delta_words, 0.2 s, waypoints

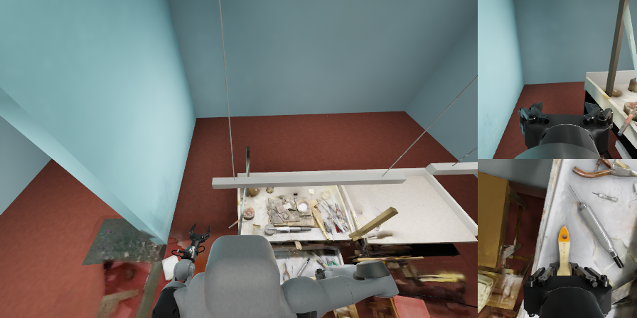R 493 1492 213, 0 100 9, -23 -9 97, 26. L -263 1135 456, 14 26 96, 99 -1 -14, 89. Camera 1300, -2 75 66, 100 3 0

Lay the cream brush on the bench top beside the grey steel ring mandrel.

R left 4 near 2 tipaway 0 close 26
